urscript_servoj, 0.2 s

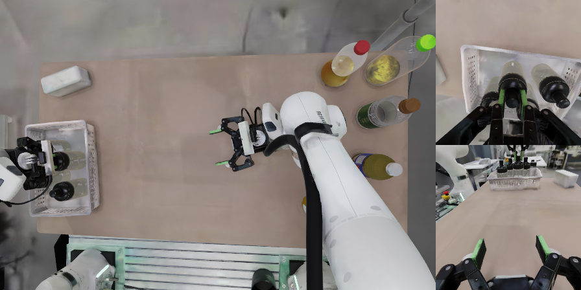R joints 8 18 1 -128 79 101 -145, 449 -88 78, -21 95 -25, 98 21 0, 82. L joints -10 -24 5 -143 2 120 76, 412 371 151, 0 0 -100, -99 -17 0, 22. Camera 449 -206 852, 1 14 -99, 0 -99 -14
servoj([0.1355, 0.3212, 0.0223, -2.2367, 1.3829, 1.7658, -2.5221]) # right
rq_move(0) # right
servoj([-0.1796, -0.4184, 0.0795, -2.4961, 0.0396, 2.0998, 1.3277]) # left
rq_move(187) # left

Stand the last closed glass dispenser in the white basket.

servoj([-0.1793, -0.4146, 0.0793, -2.5067, 0.0401, 2.1163, 1.3265]) # left
rq_move(255) # left
